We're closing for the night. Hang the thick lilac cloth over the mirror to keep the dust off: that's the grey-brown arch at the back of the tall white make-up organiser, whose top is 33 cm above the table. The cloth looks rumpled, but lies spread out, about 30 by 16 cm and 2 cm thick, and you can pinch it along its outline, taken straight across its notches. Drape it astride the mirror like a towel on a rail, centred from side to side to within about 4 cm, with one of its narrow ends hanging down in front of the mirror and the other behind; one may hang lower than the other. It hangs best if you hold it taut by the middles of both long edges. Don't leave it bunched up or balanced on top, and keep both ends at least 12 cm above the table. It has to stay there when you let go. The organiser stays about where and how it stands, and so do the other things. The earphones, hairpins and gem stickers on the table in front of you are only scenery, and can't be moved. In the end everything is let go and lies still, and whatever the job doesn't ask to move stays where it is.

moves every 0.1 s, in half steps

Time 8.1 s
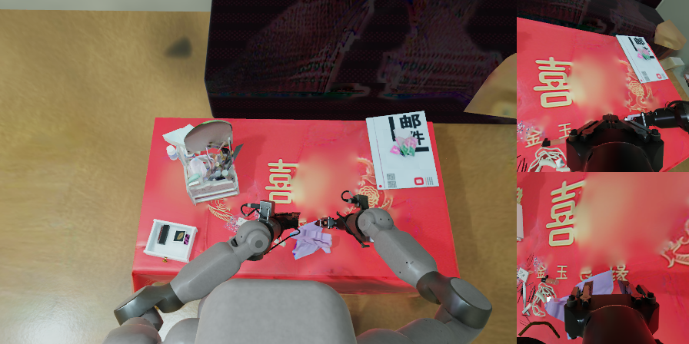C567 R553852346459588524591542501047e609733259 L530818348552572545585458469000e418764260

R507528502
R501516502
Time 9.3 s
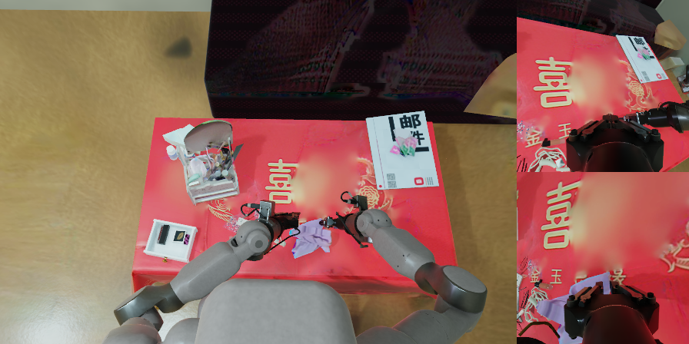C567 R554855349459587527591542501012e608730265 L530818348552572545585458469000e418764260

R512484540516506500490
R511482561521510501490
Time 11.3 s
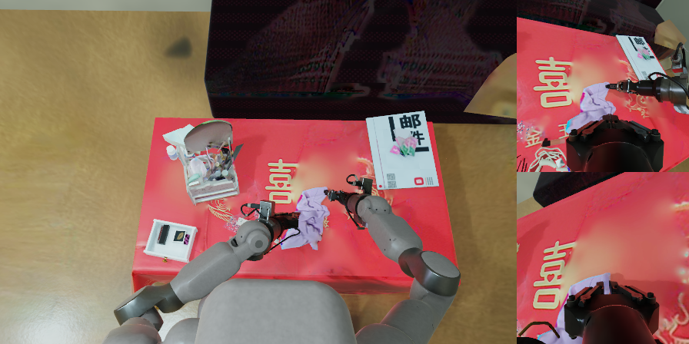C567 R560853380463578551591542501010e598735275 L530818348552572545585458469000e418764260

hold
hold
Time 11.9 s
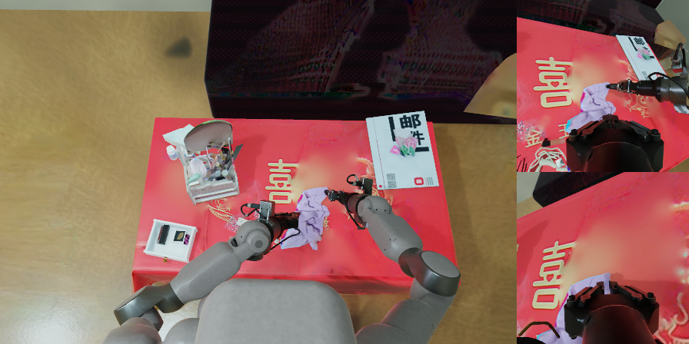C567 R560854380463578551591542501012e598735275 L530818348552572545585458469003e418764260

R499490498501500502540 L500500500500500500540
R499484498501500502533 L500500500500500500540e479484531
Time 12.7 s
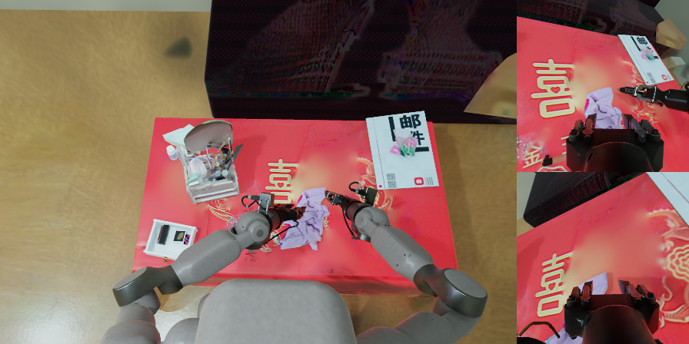C567 R564844374477575562590540485048e608731262 L531828358554571545584457467047e418759273

R470486413510534502500 L489584556
R471502408507528502500 L489574537501500502500
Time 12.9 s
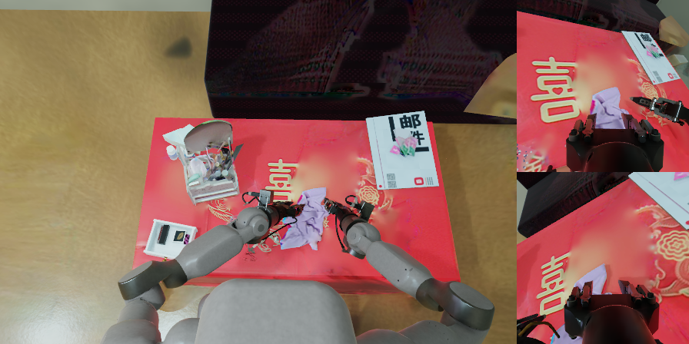C567 R562844365485573567588541475048e610732255 L531836362555571544584457466047e420758276

R474506415505524503500e503520438 L489562527
R485506437504520502500e498520450 L490548516
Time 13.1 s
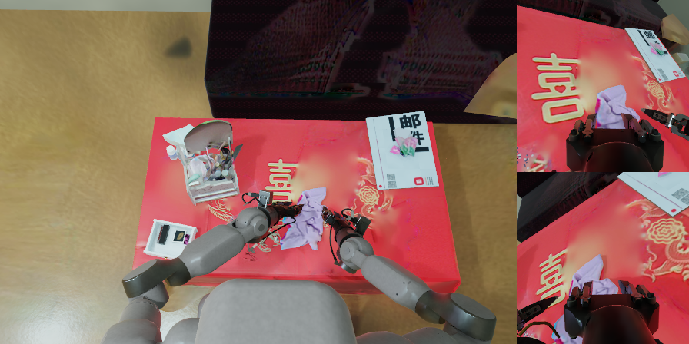C567 R560845357490572569586541469048e611734250 L531841363555571544584457466047e422758277

R488506448504516502500 L492536512501500502500e506488523
R490500475503508503500 L493518511e499488521
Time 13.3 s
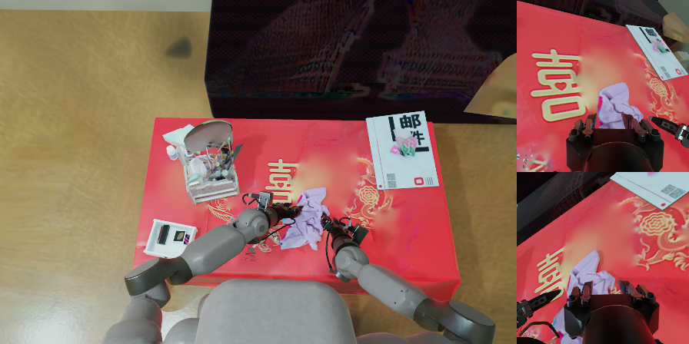C567 R560845352493571570584542465048e611735247 L531845363555572543583457465047e423758278

R492500491 L490506513
R498494504 L493496514
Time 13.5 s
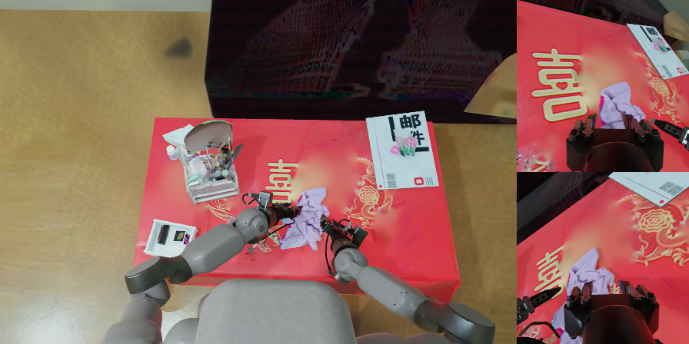C567 R559846352493571570584542465048e611735246 L530845364555572543583458465047e423758278

R498494504 L495496509
R498494504 L495498509
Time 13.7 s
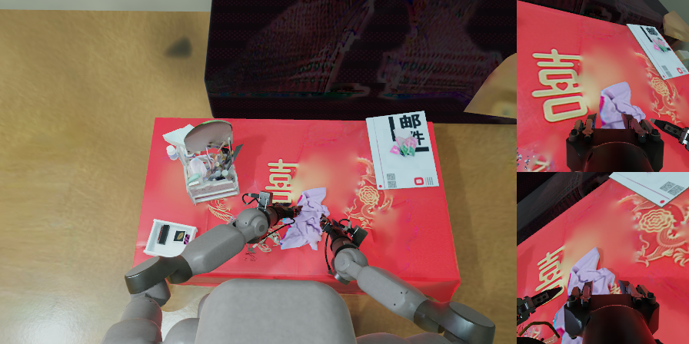C567 R559845352493571570583543465048e611735246 L531845364555572543583458465047e423757279

R500498503 L495498509
L494498508
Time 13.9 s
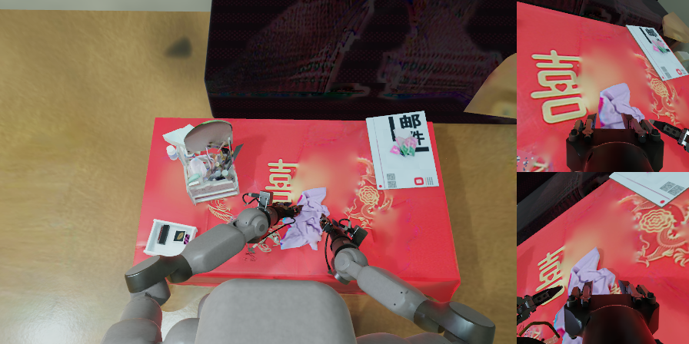C567 R559845352493571570583543465048e611735246 L531845364555571544583457465047e423757279

L492500506
L495502504
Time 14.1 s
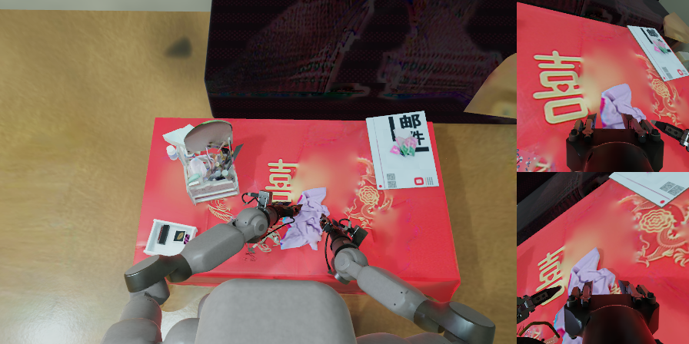C567 R559845352493571570583543465048e611735246 L530845365555571544584458465047e423757279

hold
hold
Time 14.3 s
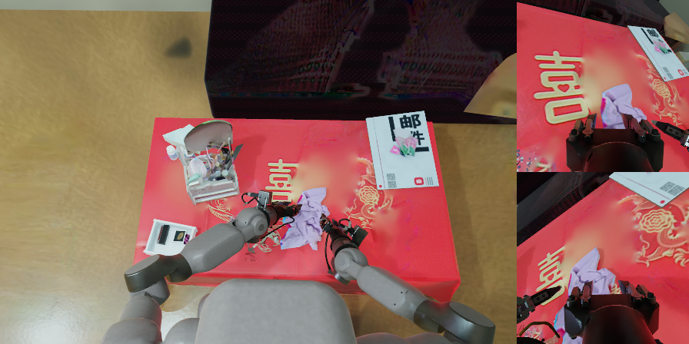C567 R559845352493571570583543465048e610735246 L530845365554571544584458465047e423757280

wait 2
R501522502502498499500 L500522497
R503544503 L500546497499498498500
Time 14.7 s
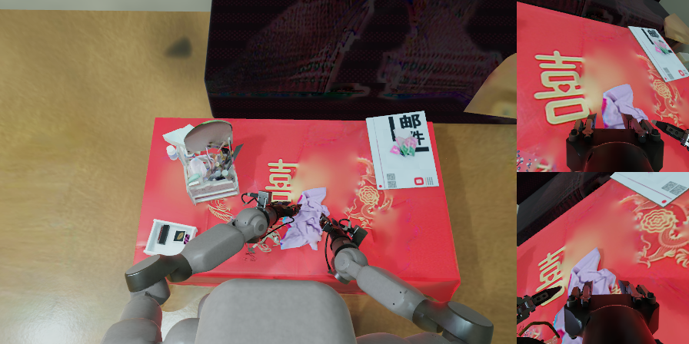C567 R559847353492570571583543466048e609736246 L530847366555571545584457465047e424757280

R504550499 L501552494
R505542496 L499544493
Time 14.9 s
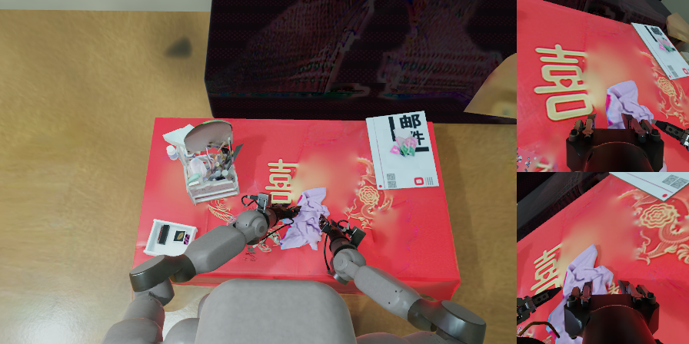C567 R559852353492570571584543466048e607739247 L530852365555571545584457466047e426758279

R503528495 L501528494
R501520494 L502518496
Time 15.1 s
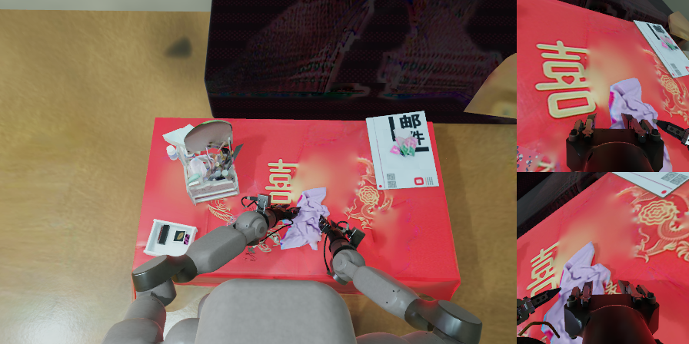C567 R559854353493570571584543466048e606740247 L529854365554571545584457466047e427758279

R502514496499498498460 L505512496500500500460
R499512496497498500460 L503510495500500500460
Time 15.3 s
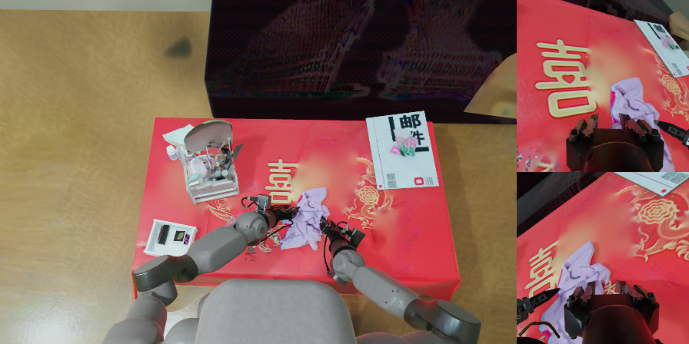C567 R559855353493571570584543466028e606740248 L530855365554571545584457466028e428758280

R499512496497500500463 L503510495500502500463e502494509
R500510497499500498482 L502512493500502500482e502494512
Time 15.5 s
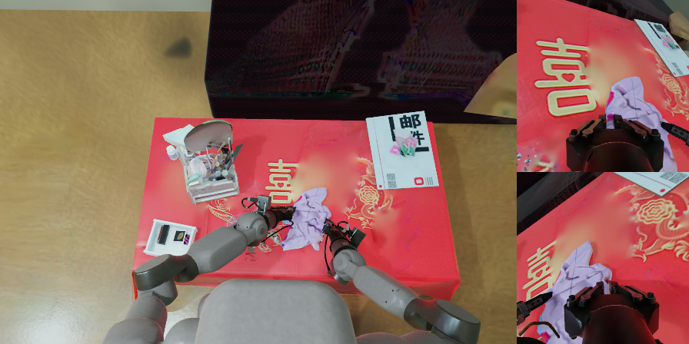C567 R560855353493571570584542466010e606740248 L530856365554571545584457466012e428758280

R495508497500500500491 L502508496500502500489
R493508495498500501491 L501506494498500501489
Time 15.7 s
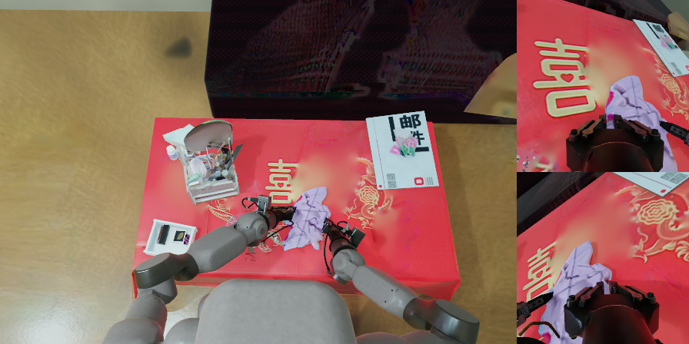C567 R560855354493570571584542466010e605741248 L530856365555570545583457466011e428757281

R494508492497500500491 L499506496498500501490
R495508491 L499506496
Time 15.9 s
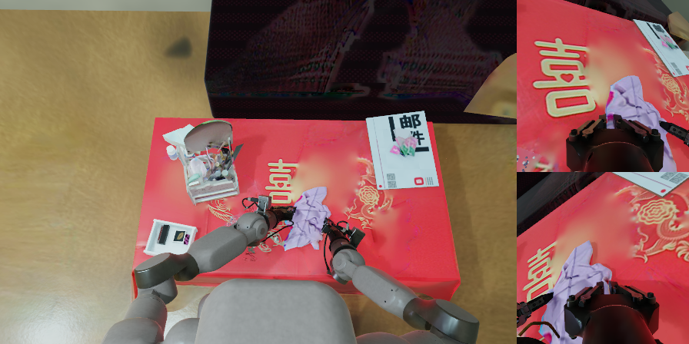C567 R560855354493570571584542466010e605741248 L530856365555571545583457466011e428757281

R495490491 L497488497
R495472491 L497470497
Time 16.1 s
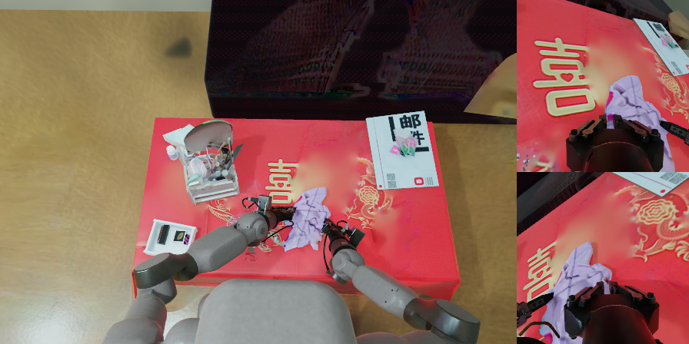C567 R560854353494571570584542465010e606740248 L530855364554571544584457466011e427757281

R496458493 L499452498
R497452497e522480482 L501444504
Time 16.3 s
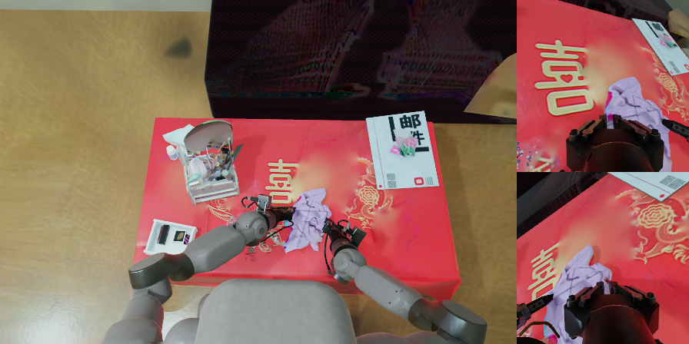C567 R560850353493571570584542465009e608738247 L529851363554572544584458466010e425756281

R497468500e511490485 L504458507
R496490498 L502478509
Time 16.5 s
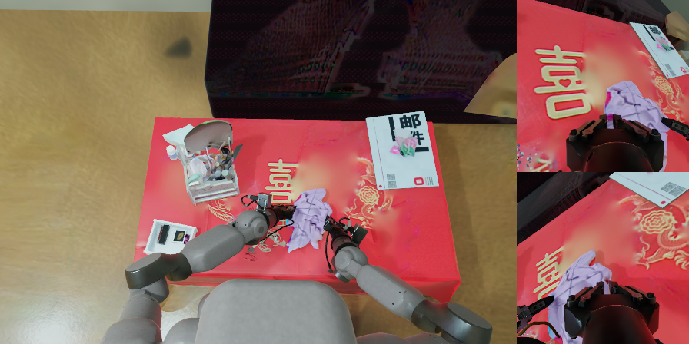C567 R560847353493571570584542465009e609737246 L530848364554572544584458466010e423756281

R496504493 L501492507
R498504494 L501494507
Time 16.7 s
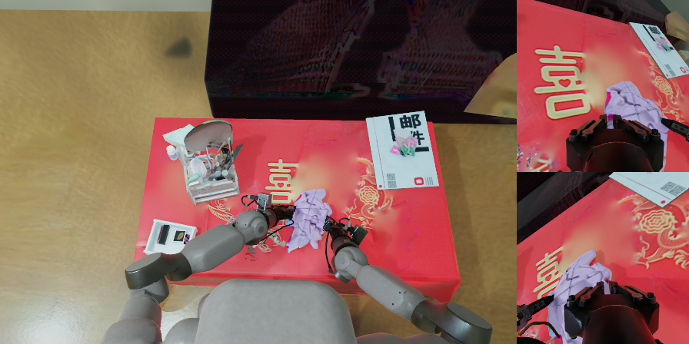C567 R560847353493571570584542465009e609737246 L530848364554572544584458466010e423756281

R498504494 L501494507
R498502494 L501494504
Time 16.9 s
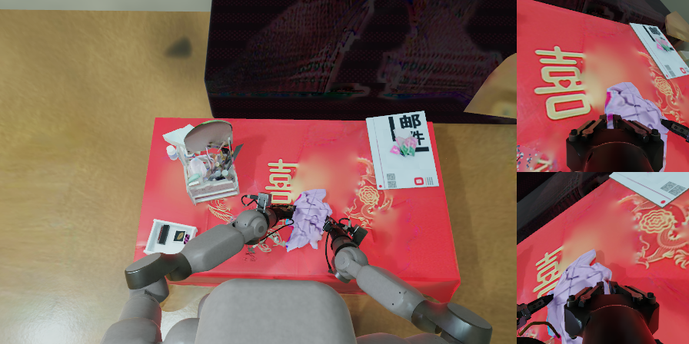C567 R560847353493571570584542465009e609737245 L530848364554572544584457466010e423756281

R499502496 L501496504
L500496503
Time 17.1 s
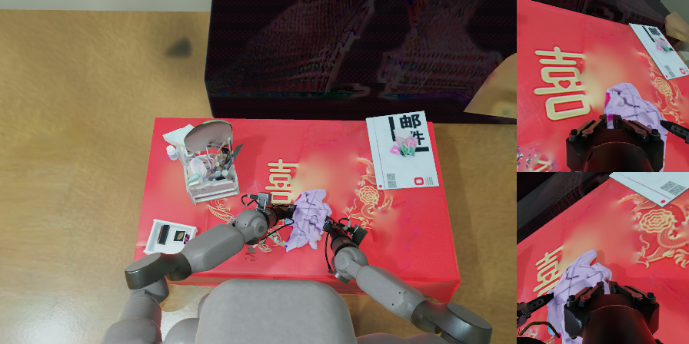C567 R559847353493571570584542465009e609737245 L530847364555571544584457466010e423756281

hold
hold
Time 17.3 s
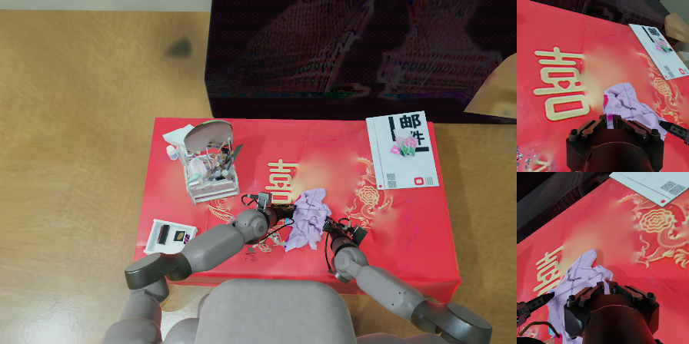C567 R559847353493571570584542465009e609737245 L530847364555571544584457466010e423756281

hold
hold
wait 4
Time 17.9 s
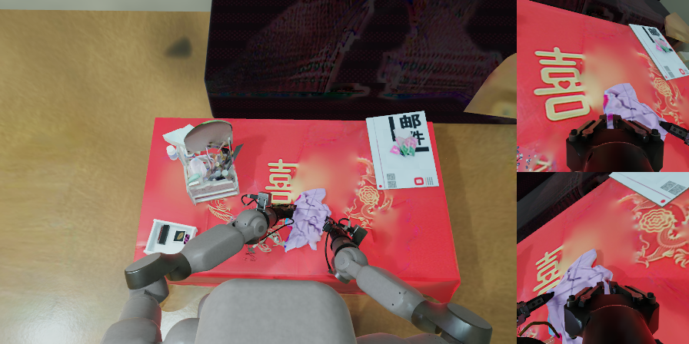C567 R559847353493571570584542465009e609737245 L530847364555571544584457466010e423756281

R499482498 L500480503
R499462498501498502492 L500460503
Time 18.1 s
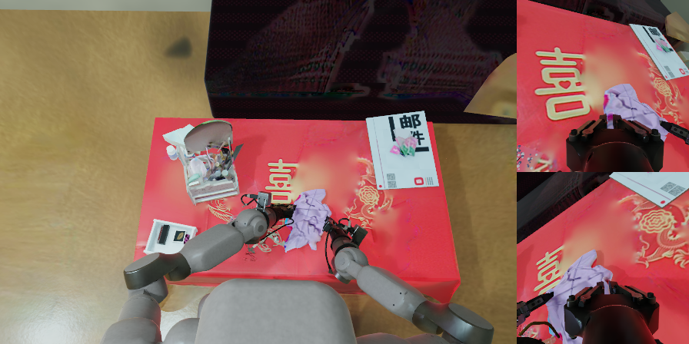C567 R559845352493571570584542466009e611735245 L529845364554572544584457466010e422756281

R497430500 L499426506
R496412501 L498406507
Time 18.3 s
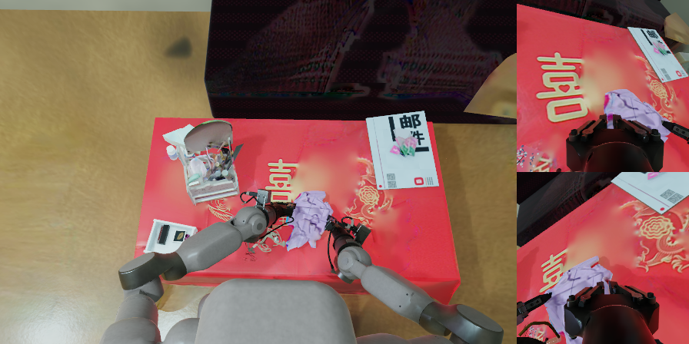C567 R560838352493571570584542466009e614731244 L529838364554572543584457466010e419755281

R488392507 L496388511504498499491
R486384511501496502492 L490382510
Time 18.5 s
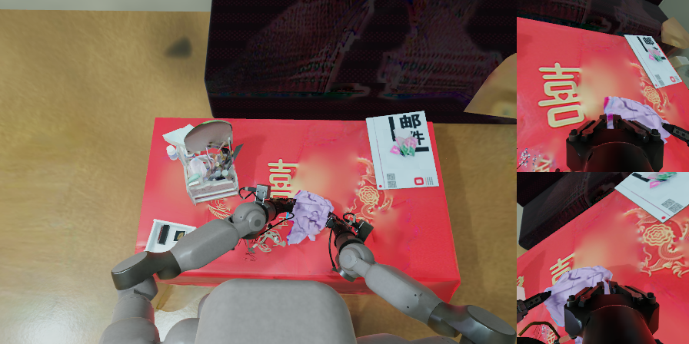C567 R559828352492572569584542466009e617727243 L528828364553572544584458467010e415754281

R483380517501492502492e527456486 L486380509502494499491
R479382522503490500492e522460489 L480380511502490499491
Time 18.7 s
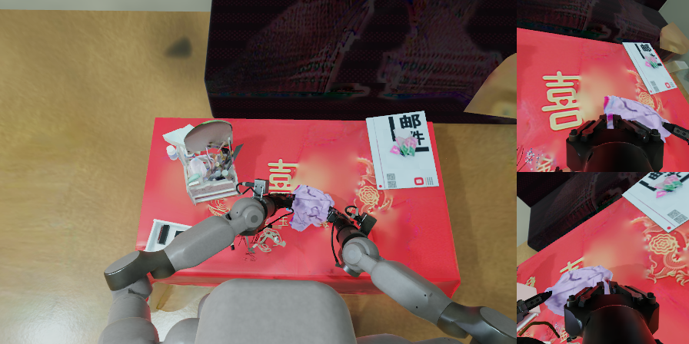C567 R557816353490572569585542469009e620722242 L526817365552572546585458470010e412752281

R477386522503488500492 L476382509502488499491
R472386523503488500492 L475382507503488497491
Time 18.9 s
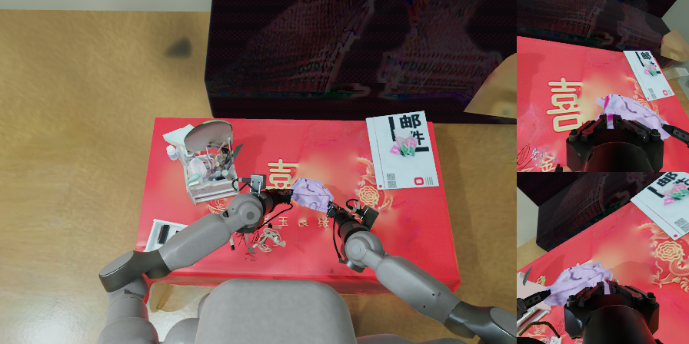C567 R555806355487572568586542473009e622718242 L523806366550572548587458474010e409751281

R470382530503488500492 L470384511503488497491e471474518
R467384529503488500492 L468386511503490500491e469468525
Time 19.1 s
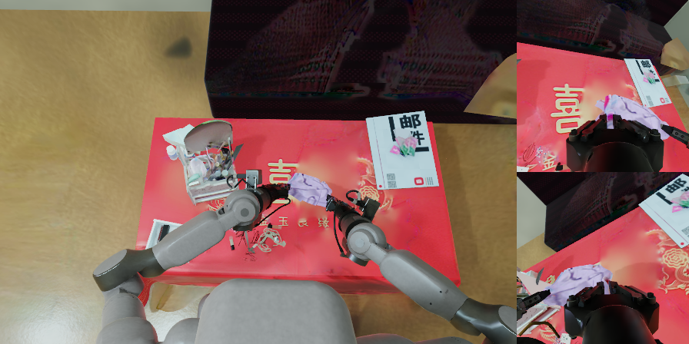C567 R552795357483572568588542477009e623714243 L520795366548572550588457478010e407749282

R463384533503488500492 L463388515504490502491
R460388533503488500492e497504518 L460390515503490500491
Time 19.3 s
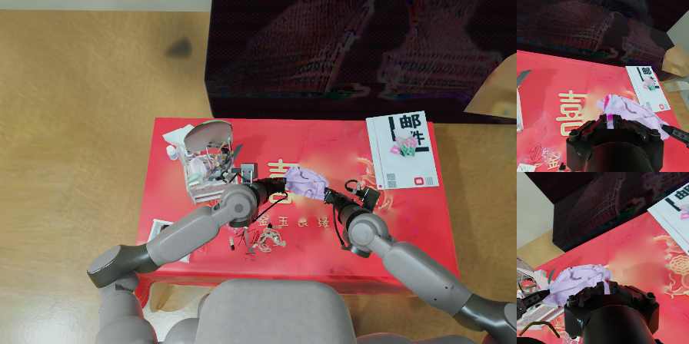C567 R548785359481572567589542480009e623713245 L516784367545572552589458481010e405747285

R452390537503488500492e489516527 L453396518502488499491
R446396539504490502492 L448398522503488497491
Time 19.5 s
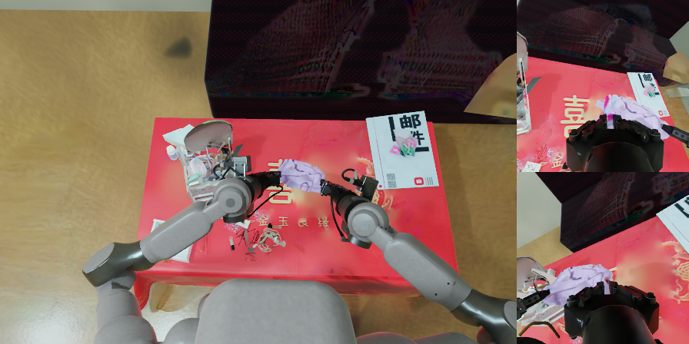C567 R543775362478572566589542484009e622715248 L511774369543572554589457485010e402744286

R439400542504488502492 L439406524504488499491e459452523
R432406543503488500492 L432410527503488500491e453444525
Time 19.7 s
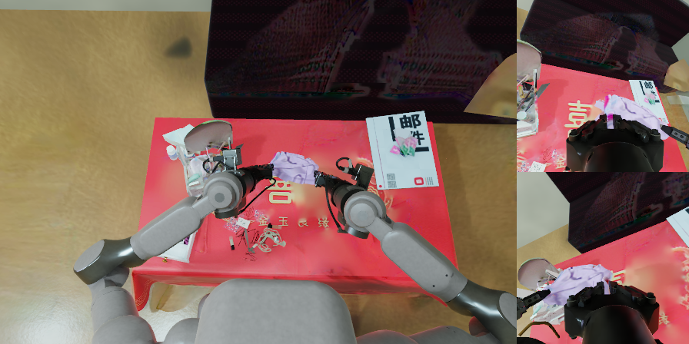C567 R537766366475572565590542488009e619717254 L504766371541572556590457489010e398740288

R424414549503488500492 L423422532503490503491
R421424552504490502492 L421430533503488500491
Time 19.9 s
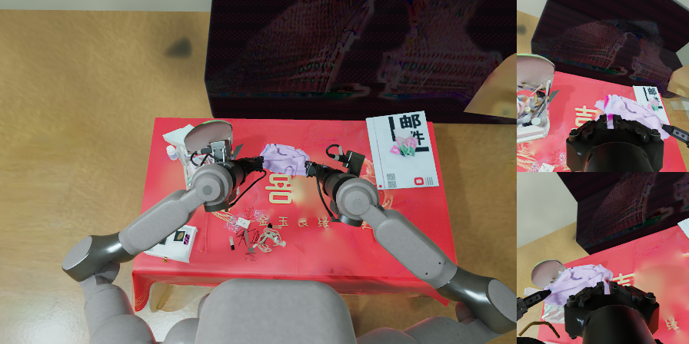C567 R529759370472572564590542492009e615720262 L496758374539572558590458493010e394735289

R414438553504490502492 L413442535503488500491
R408450552501488502492 L408452536502488499491e440444493
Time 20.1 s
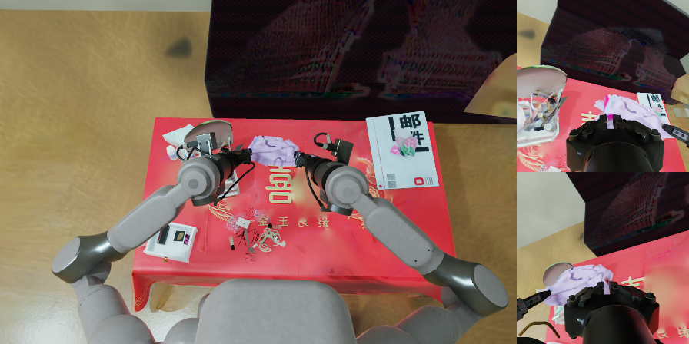C567 R520754375469571563591542496009e609723271 L487753378536572560590457496010e389731288

R404462553500488500492 L402466539500488500491e435440486
R404468556500490500492 L401474540501488502491
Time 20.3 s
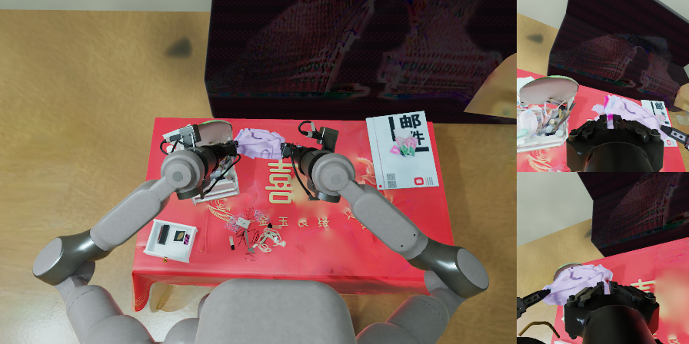C567 R510750380467571562591542500009e602724280 L478749381534571561590457500010e383726287

R402480554501490502492e435486585 L402492539500488503491
R402486557501488502492e437478578 L401492540500488500491
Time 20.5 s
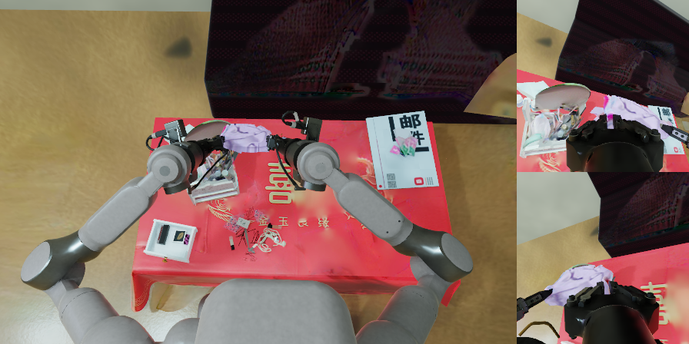C567 R500749385464571560591542504009e596723288 L468748385531571563590458504010e379723284

R405490557500488500492 L402496541500488500491e457464473
R403490559500488500492 L399500544500488500491e461462475
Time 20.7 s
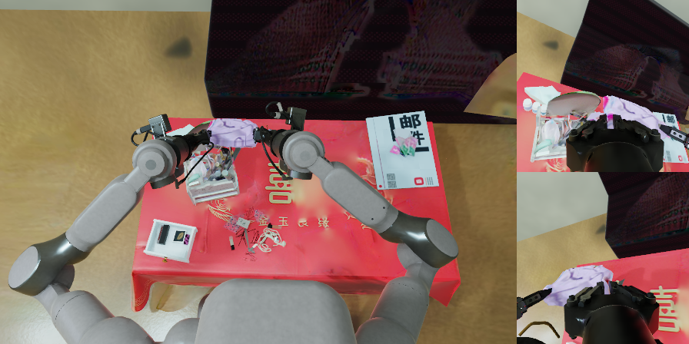C567 R490748391461571559590542508009e588722295 L458747389529571564590457507010e375720281

R407492563500490500492 L403504546498488501491
R408494568500490500492e428456564 L406508549498488501491
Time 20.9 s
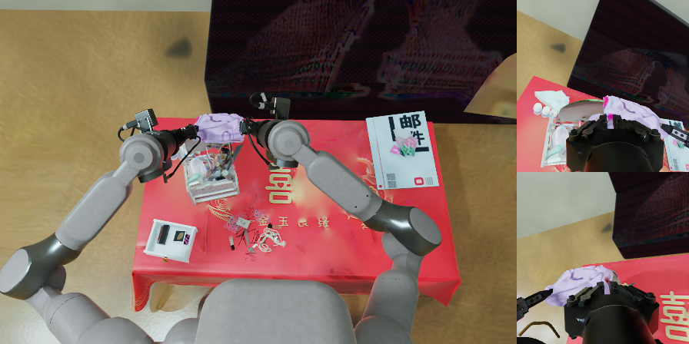C567 R480748397459571557590542512009e580719302 L449747394526571565590458511010e372717280

R417496576501492502492e431444561 L414504563500488500491
R429498587500494500492 L419506572500490500491
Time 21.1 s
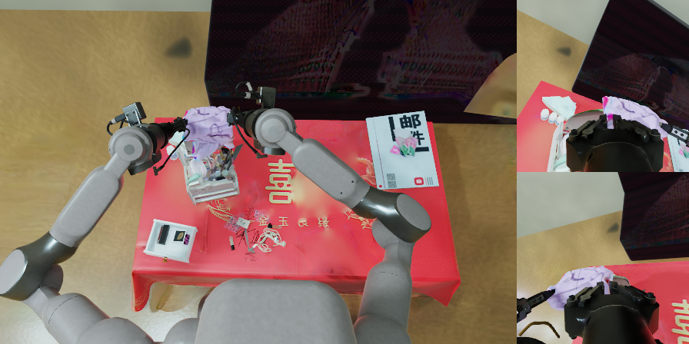C567 R471748404456571555589543515009e573715307 L440747400524571566589458514010e372716280

R456520585 L446524576500494500491e510484525
R479534582 L470540577e518488534
